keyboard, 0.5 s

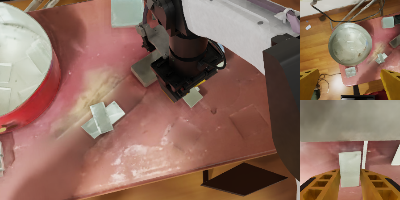R 67 675 325, 5 100 -3, 80 -2 60, 28. L -271 393 274, 0 88 47, 100 0 0, 94. Camera 701, 1 91 40, 100 -1 0

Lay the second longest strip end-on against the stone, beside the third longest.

R> a4 f11 w7 i1 x6
